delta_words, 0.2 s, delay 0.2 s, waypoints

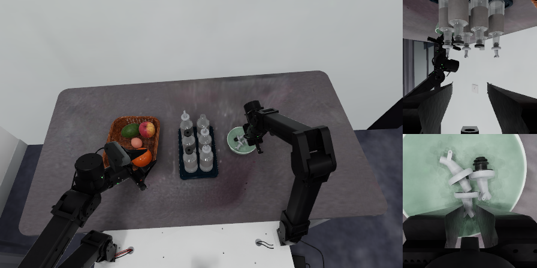R 197 885 506, 0 97 24, -24 -24 94, 17. L -174 670 317, 69 34 64, -68 0 74, 50. Camera 920, -1 86 51, 100 1 0

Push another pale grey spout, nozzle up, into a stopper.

R up 39 near 7 tipnear 1 close 17 L right 30 up 6 away 5 cw 9 tipleft 2
